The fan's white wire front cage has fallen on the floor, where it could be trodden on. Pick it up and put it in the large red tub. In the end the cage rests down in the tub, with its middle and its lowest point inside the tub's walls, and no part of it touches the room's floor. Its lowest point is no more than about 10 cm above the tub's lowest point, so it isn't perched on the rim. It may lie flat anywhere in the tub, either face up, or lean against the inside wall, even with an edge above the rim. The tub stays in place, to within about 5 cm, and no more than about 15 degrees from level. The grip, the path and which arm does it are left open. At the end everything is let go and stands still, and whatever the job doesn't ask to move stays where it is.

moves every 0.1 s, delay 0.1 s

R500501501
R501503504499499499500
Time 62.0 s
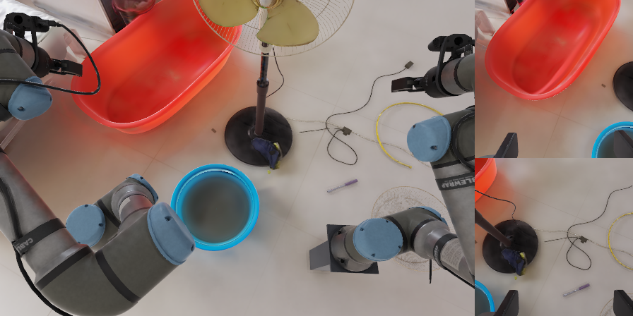C566 R618671377500587549600501499088 L382669388502587550600501494088

R502506509498497497500
R504509515498495495500
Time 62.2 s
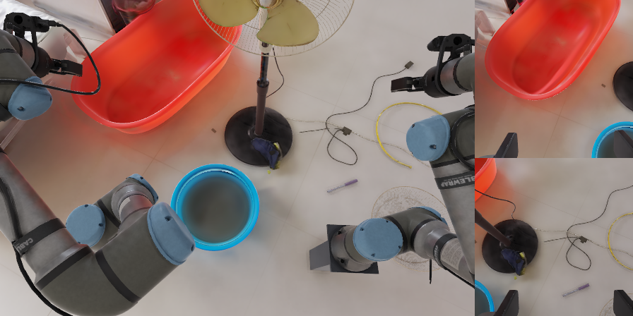C566 R618672378500588548600500500088 L382669388502587550600501494088

R506511520497494493500
R508516525496492492500
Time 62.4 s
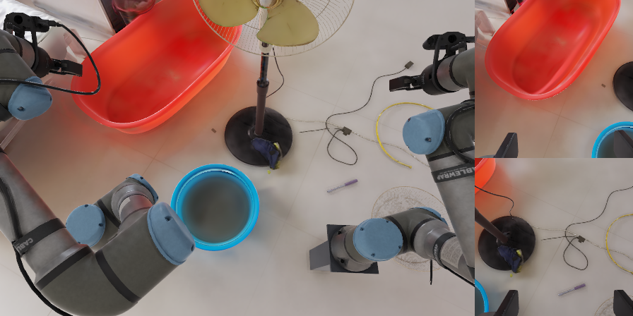C566 R619674381501588547600497503088 L382669388502587550600501494088

R510520529495491491500
R512524532494489490500
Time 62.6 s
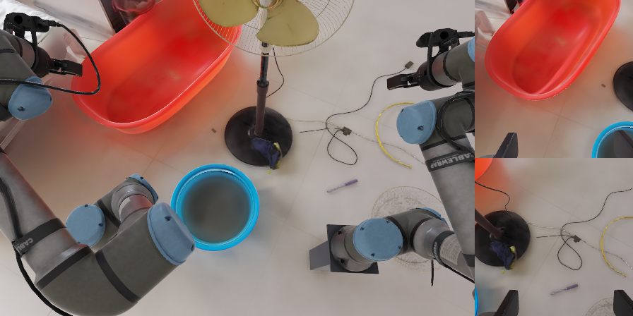C566 R620677386504590544599492509088 L382669388502587550600501494088

R514529534493488489500
R516534536492487489500
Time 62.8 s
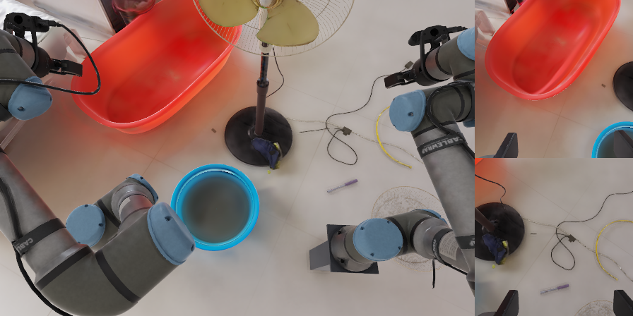C566 R622682391507591541598486516088 L382669388502587550600501494088

R520540538491486489500
R523545538490484488500
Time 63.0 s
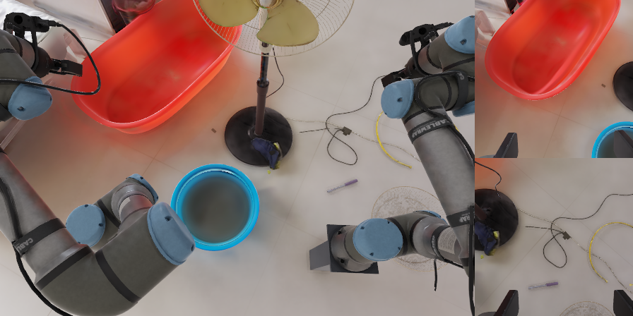C566 R625689398510592537595480525088 L382669388502587550600501494088

R526551538488483488500
R528556536487482489500
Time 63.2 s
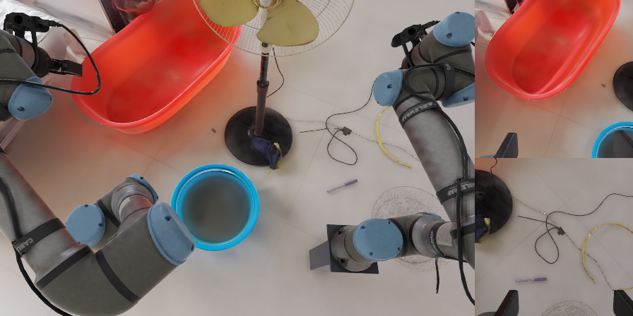C566 R629697405513594532590475536088 L382669388502587550600501494088

R532561534486481490500
R534567530486480491500
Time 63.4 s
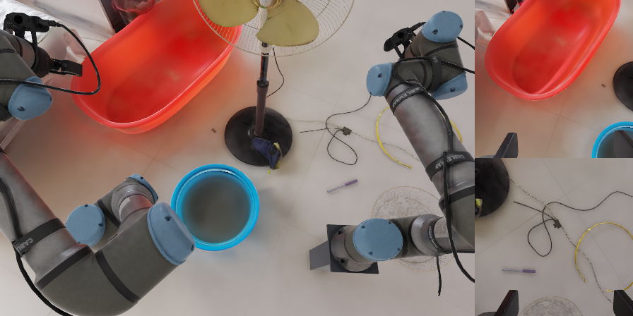C566 R634708412517595525583473549088 L382669388502587550600501494088

R537572527485479491500
R539577522484479492500
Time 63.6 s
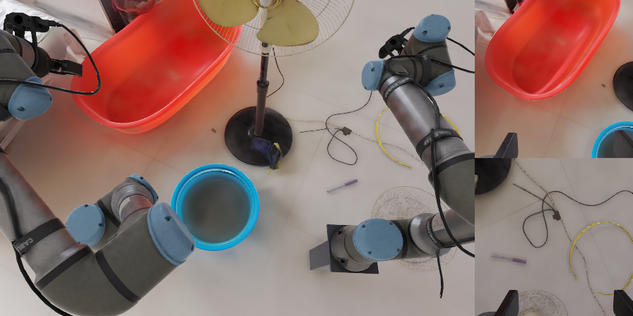C566 R641721417519596519574473562088 L382669388502587550600501494088

R541581517483479493500
R542585510482479495500
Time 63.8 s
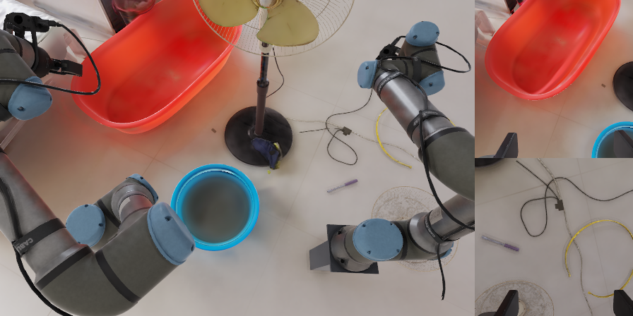C566 R648735421522597512563476574088 L382669388502587550600501494088

R542588504481478497500
R542590497481478498500
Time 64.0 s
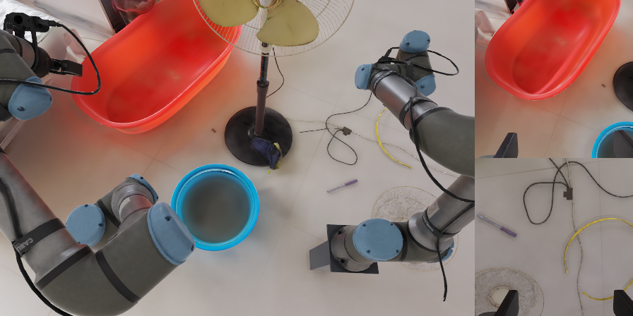C566 R655751423524597504552484584088 L382669388502587550600501494088

R542590491481478499500
R541590484482479500500
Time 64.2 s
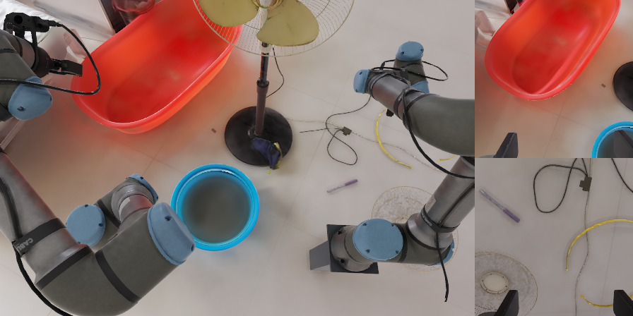C566 R663768422526597495539494592088 L382669388502587550600501494088

R539589478482479502500
R536589472482480503500
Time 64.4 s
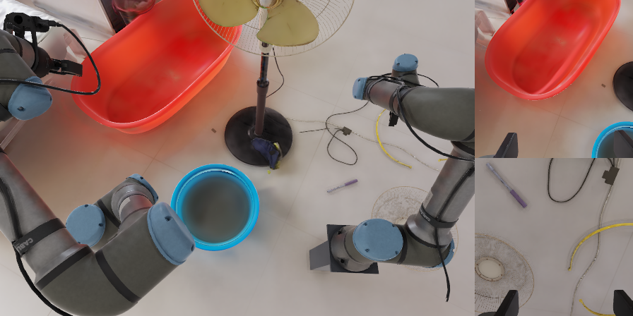C566 R670784419527596487526505596088 L382669388502587550600501494088

R533586467482480504500
R530583462483481505500
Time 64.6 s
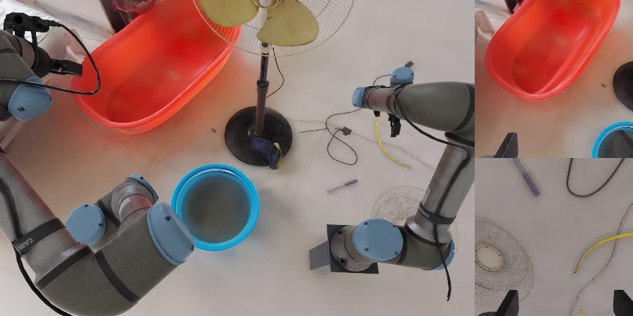C566 R677801414527594480513517598088 L382669388502587550600501494088

R527578459484483506500
R524573458485484507500
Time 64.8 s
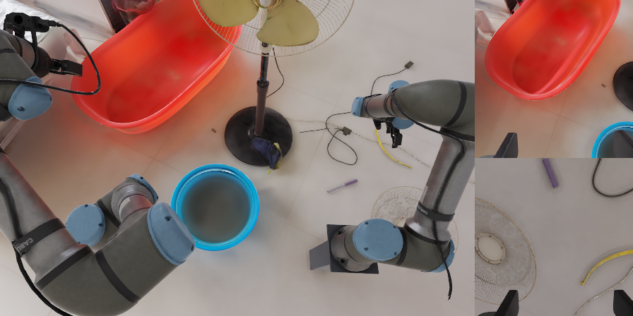C566 R682816407527592473501528596088 L382669388502587550600501494088

R520568457486485507500
R517562457487486507500
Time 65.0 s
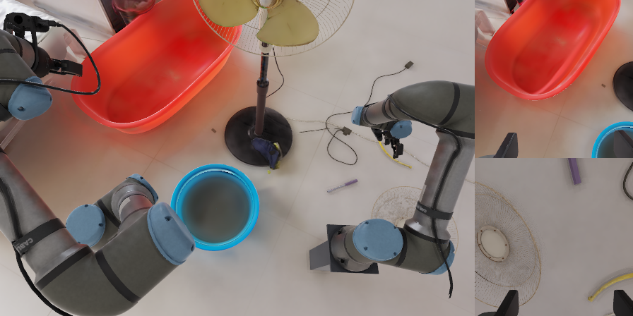C566 R686829399526591467490537592088 L382669388502587550600501494088

R514556458488487506500
R512549461489489506500
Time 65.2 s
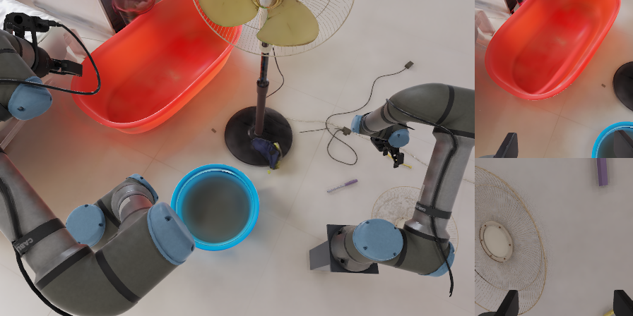C566 R689840391525589461480544588088 L382669388502587550600501494088

R509543464491490506500
R507535469492492506500
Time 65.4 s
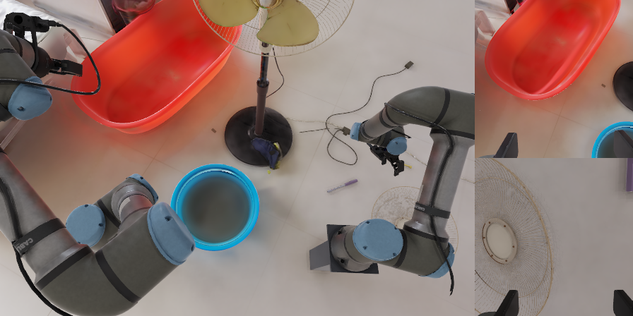C566 R691849384525587457472549583088 L382669388502587550600501494088

R505528474494494505500
R503520481496496503500
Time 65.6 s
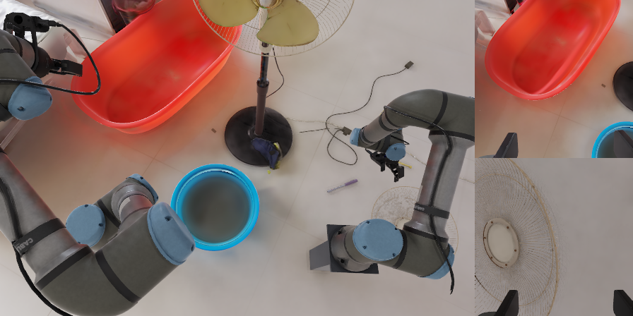C566 R692855378524586454466551579088 L382669388502587550600501494088

R502512489498498501500
R501505495
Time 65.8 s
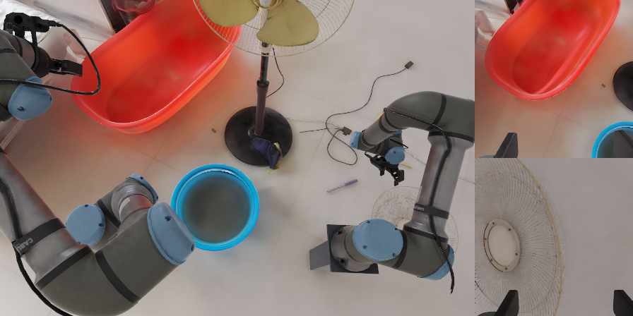C566 R693858375523585453463553577088 L382669388502587550600501494088

R501502498
hold
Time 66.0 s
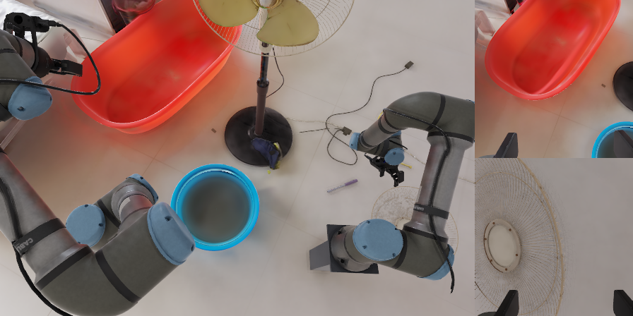C566 R693859375523585452463553576088 L382669388502587550600501494088

hold
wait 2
R502505497500500500460
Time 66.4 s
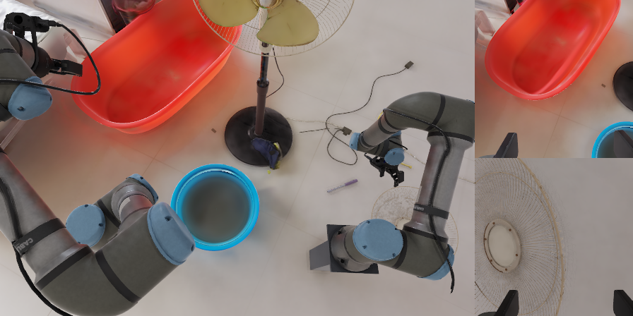C566 R693859374523585452463553576088 L382669388502587550600501494088

R503510494500499500460
R504514493500499500460
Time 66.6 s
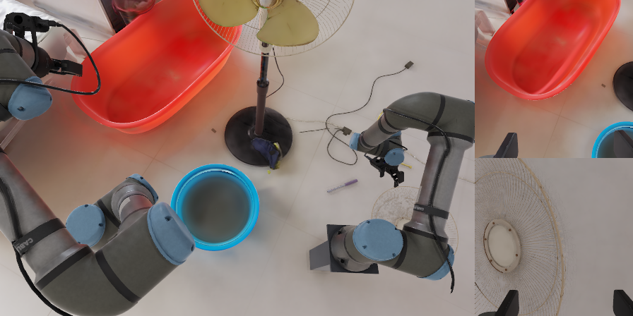C566 R693860374523585452463553576079 L382669388502587550600501494088

R503513494500500500473
R503513493500500501490
